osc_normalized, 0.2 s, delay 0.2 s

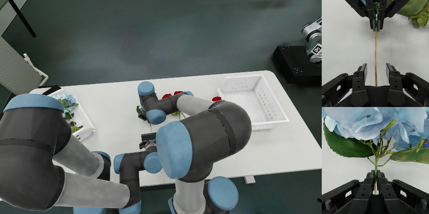R 428 12 78, -1 0 -100, -2 -100 0, 4. L 309 9 72, 67 3 -74, 4 -100 0, 36. Camera -99 -19 976, 57 -4 -82, -9 -100 -2

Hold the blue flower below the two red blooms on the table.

[0.000, 0.000, 0.000, 0.000, 0.000, 0.000, 1.00, -0.003, 0.000, 0.003, 0.000, 0.000, 0.000, 0.15]
